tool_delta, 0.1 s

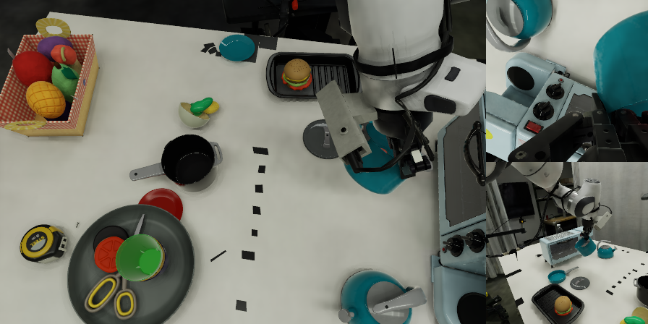R 267 467 208, 40 88 -27, -4 31 95, 7. Camera 676, 0 90 43, 100 0 0

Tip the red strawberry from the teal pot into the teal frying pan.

R485573480500526489493
